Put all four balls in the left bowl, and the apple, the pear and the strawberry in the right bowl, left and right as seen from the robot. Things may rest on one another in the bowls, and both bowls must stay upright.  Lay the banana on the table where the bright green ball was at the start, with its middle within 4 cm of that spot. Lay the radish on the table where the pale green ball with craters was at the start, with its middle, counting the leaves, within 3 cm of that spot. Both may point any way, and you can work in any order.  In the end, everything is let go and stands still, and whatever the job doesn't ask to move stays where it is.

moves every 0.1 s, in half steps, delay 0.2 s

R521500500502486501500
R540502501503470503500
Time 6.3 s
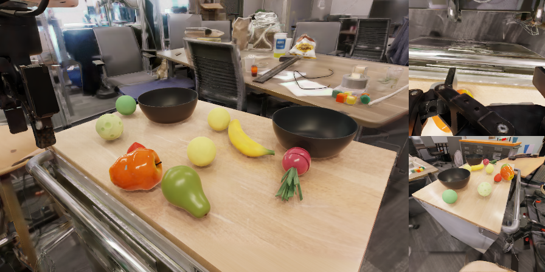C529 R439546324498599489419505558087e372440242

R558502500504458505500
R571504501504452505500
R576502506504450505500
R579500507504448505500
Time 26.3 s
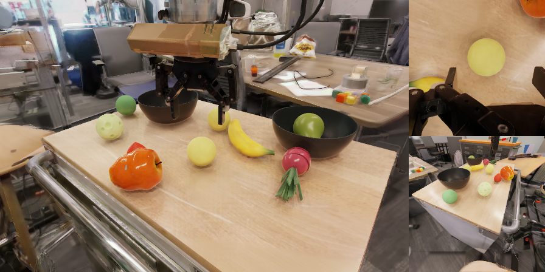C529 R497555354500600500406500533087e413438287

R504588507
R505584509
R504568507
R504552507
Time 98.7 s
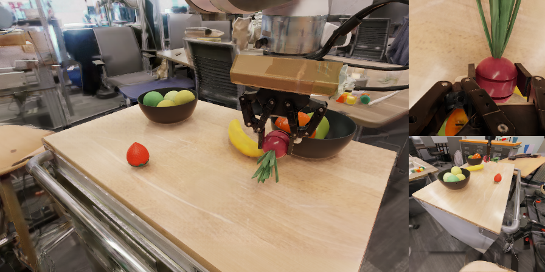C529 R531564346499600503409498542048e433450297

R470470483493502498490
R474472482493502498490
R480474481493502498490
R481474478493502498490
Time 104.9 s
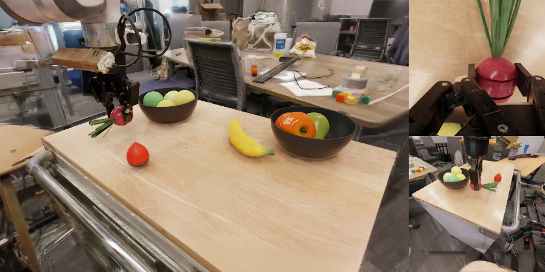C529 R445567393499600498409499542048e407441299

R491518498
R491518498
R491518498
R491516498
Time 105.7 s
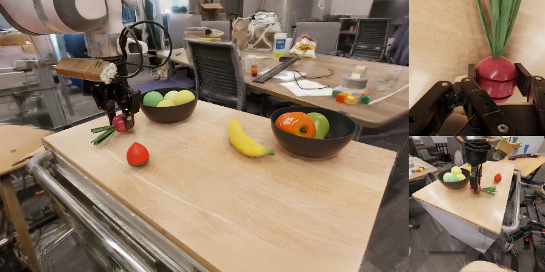C529 R445572393499600498409500542053e408442302

R491506496
R491504496
R494500493
R498496494
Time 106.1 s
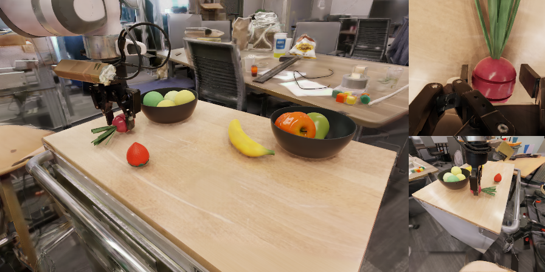C529 R444573393500600499409500542062e408442302

R501494496
R501492496
R501492498
R501494498
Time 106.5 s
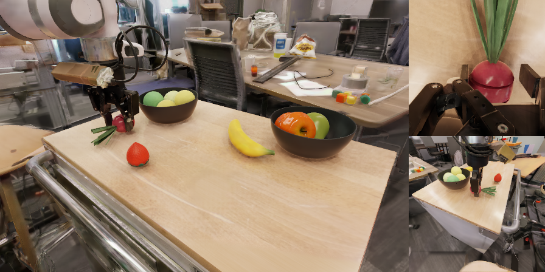C529 R443573393500600500409500542062e408442302

R501498498
hold
hold
hold
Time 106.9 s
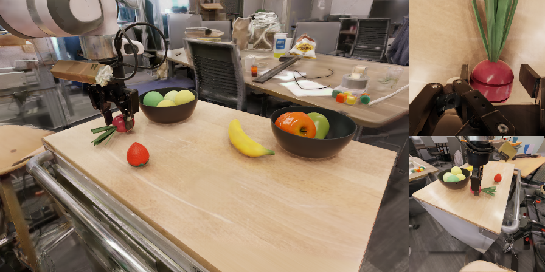C529 R444572393500600500409500542062e407441300

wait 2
R501476498
R503452497
R510430483
R517414470499496502500
R526420451499494502500
R532432437501492502500
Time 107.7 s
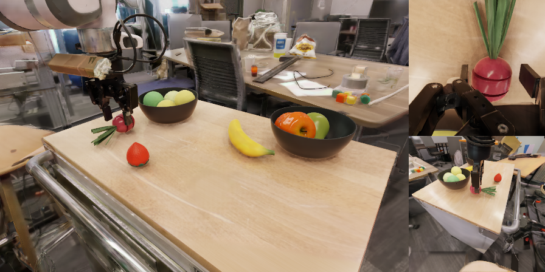C529 R445566391500600500410500543062e406439296

R537454423501490502500
R538470413499490502500
R537482409499490502506
R537486409499490502506
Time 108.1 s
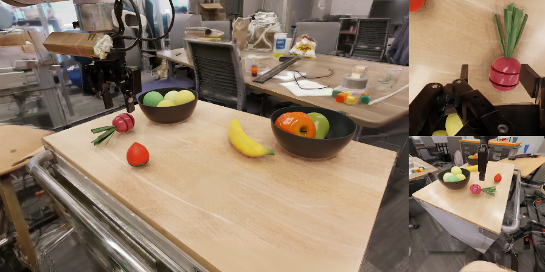C529 R451557382501600500409500541062e404436288

R537488411501488502508
R535488416501488502500
R524488437501490502500
R520488447501492502500
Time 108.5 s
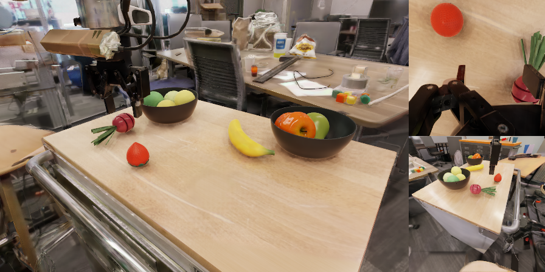C529 R457556370500600500408500538071e402435280

R516490454501492502500
R517492456501492502500
R516492460501492502500
R512494470501492502500
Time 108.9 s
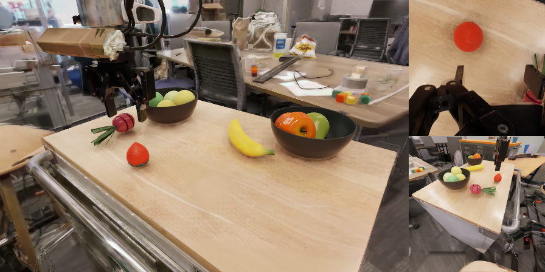C529 R461555363501600500407501537071e401434276

R511494474501494502500
R508494477501494502500
R510494476501494502500
R511494478501494502500
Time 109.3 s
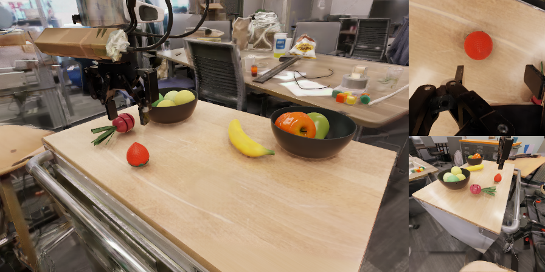C529 R462555359501600500407501536071e400434273

R511494478501494502500
R509494481501494502500
R504494486501494502500
R504494491
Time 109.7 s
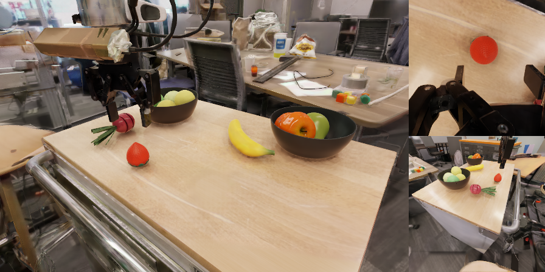C529 R464554356501600500406501535071e400433272

R502494493
R501496496
R501496496
R503496495
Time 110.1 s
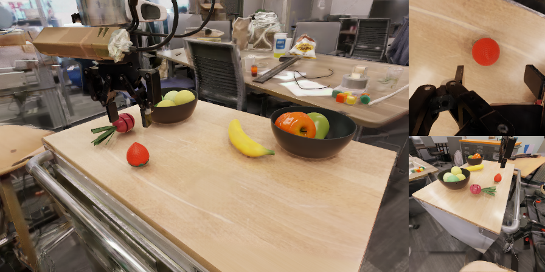C529 R464554356501600500406501535071e399433272

R501496496
hold
R496498501
R495500504
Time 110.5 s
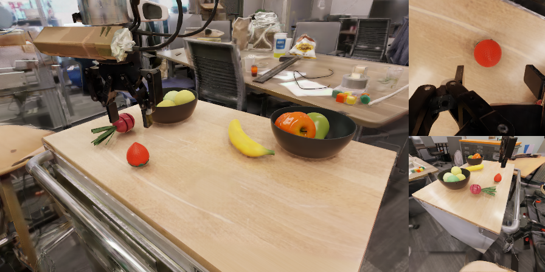C529 R465554355501600500406501533071e399433271

R495500505
R495500505
R497500505
hold
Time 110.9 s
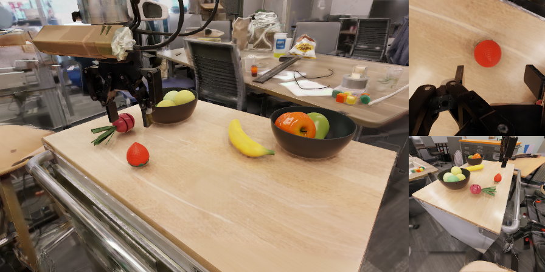C529 R464554355501600500405500532071e399433271

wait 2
R500522500
R500542500
R501566502
R502584506
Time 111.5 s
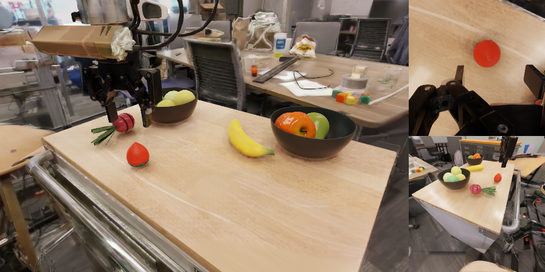C529 R464555354500600500405500533071e400433272

R504588507
R505586509
R507570509
R507556510
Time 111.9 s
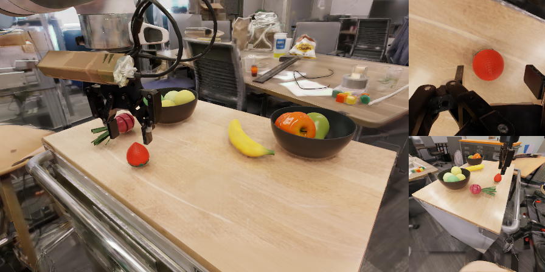C529 R463565354500600499406500533071e403434276

R507540509
R505530509
R505520509504500499460
R505516509504500499460
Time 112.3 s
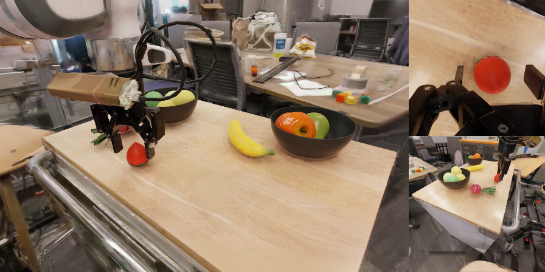C529 R464571354499600499406500533071e405435280

R504512507504500499460
R504512507504500499460
R504512507504500499460
R504512507502498499460
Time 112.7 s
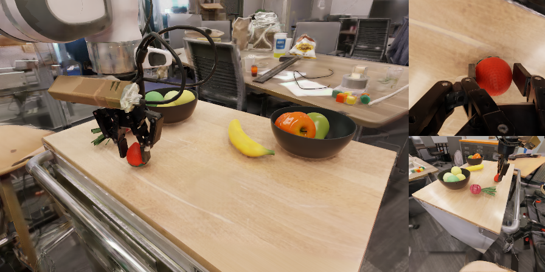C529 R464572354499600499406500534041e406435281

R504512505502498499460
R503512503500500500460
R501512502500500500460
R500512500
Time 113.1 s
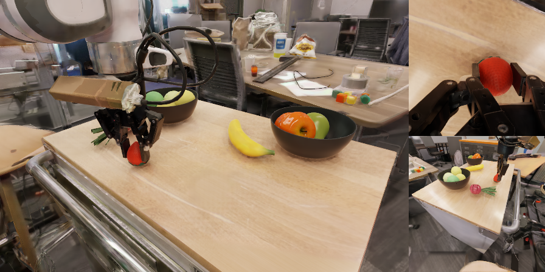C529 R464572355500600500406500533040e406435281

R500512500
R500512500
R500512500
R500494500
R502476499
R510456499500496500490
R518436499500490500490
R533424499499486498490
R543420496499484498490
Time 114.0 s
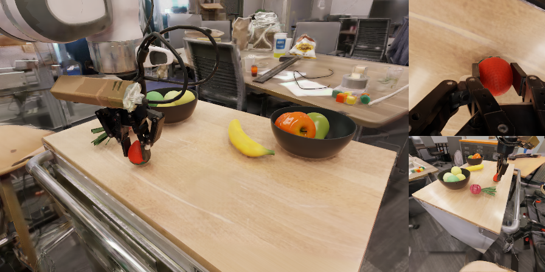C529 R465570356500600501405500532040e405435280

R533438493498488499490
R522456490498494499490
R511472489
R505480488
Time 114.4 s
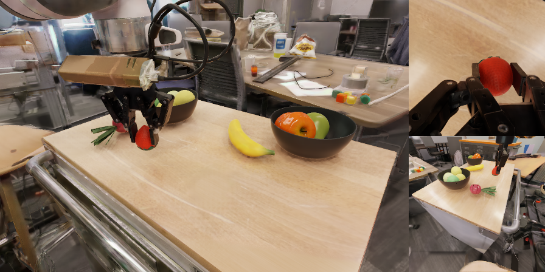C529 R470563357501600503403500526040e405434278

R505480488
R505480488
R505480488
R506484490
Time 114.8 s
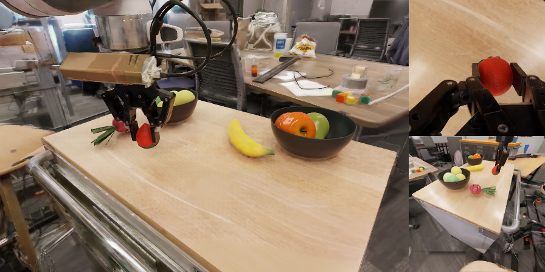C529 R470562356501600502403500526040e404434277

R502490493
hold
hold
R499504502
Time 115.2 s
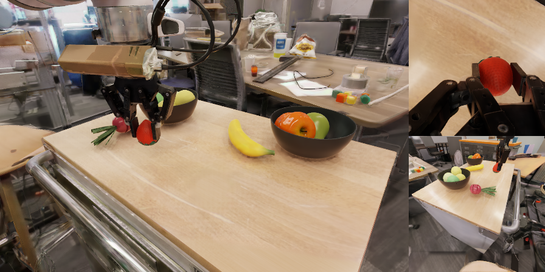C529 R471560355501600502403501525040e404434276

R498504501
R500504500
R500504500
R500504500
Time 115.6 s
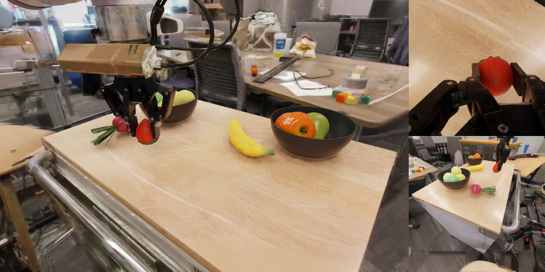C529 R471560355501600501403501525040e404434276

R500504500
R500504500
R500504500
R525500501500494500490
R551494503499488498490
R576486506501482498490
R596480509501478498490
R604480508501476498490
R605480510501474498490
R603482513501474498490
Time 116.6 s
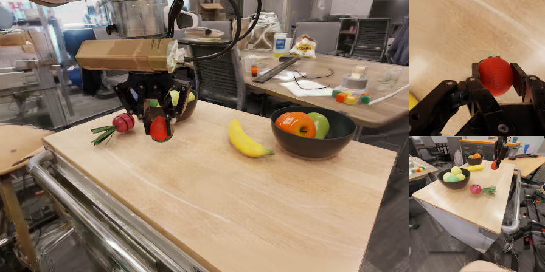C529 R481557355503600502402503518040e406435279

R599482514501474498490
R600482516502474499490
R598482518502474499490
R601480520502474499490
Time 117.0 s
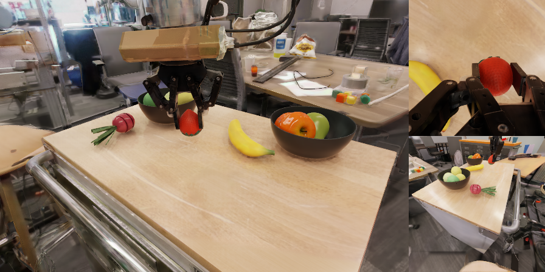C529 R496554354507600502400506506040e411436283

R601480520502474499490
R601482520504474499490
R601482522504474499490
R601482522504474499490
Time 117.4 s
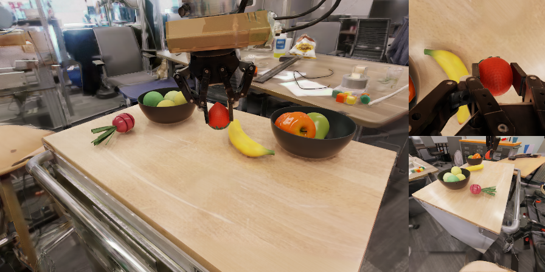C529 R510551355509600503401509495040e416439287

R601480522504474499490
R602480524504474499490
R602480524504474499490
R602480524504472499490
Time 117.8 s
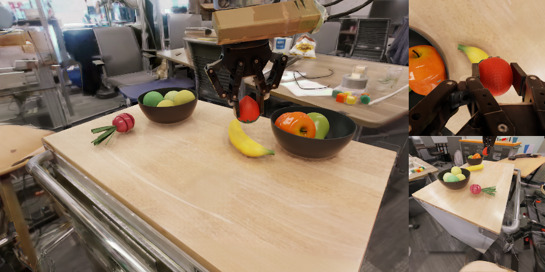C529 R522549355510599504402511485040e421442291

R604480525504472499490
R605482527504472499490
R606482529504474499490
R606490531503472497490
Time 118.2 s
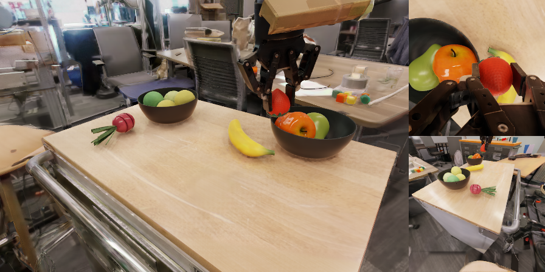C529 R537546355512599504405513472040e429447295

R606498531503472497490
R602516532505472496490
R598530533505472496490
R584550533505474496490
